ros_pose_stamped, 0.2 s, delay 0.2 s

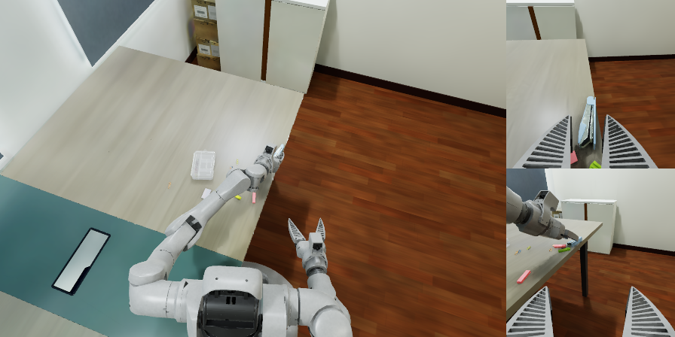R 358 -240 102, 91 6 -40, 7 -100 -1, 110. L 726 -130 41, 77 -31 -56, -38 -93 0, 46. Camera -126 -36 1244, 53 1 -85, 5 -100 2
right_pose: {position: {x: 0.3581, y: -0.2398, z: 0.1023}, orientation: {x: -0.838, y: -0.026, z: -0.545, w: 0.020}}
right_gripper: {position: 0.1105}
left_pose: {position: {x: 0.7263, y: -0.1303, z: 0.0414}, orientation: {x: 0.868, y: -0.169, z: 0.459, w: 0.090}}
left_gripper: {position: 0.0462}

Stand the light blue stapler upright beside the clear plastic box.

right_pose: {position: {x: 0.3581, y: -0.2397, z: 0.1023}, orientation: {x: -0.838, y: -0.026, z: -0.545, w: 0.020}}
right_gripper: {position: 0.1123}
left_pose: {position: {x: 0.7564, y: -0.1435, z: 0.0230}, orientation: {x: 0.867, y: -0.170, z: 0.460, w: 0.090}}
left_gripper: {position: 0.0457}
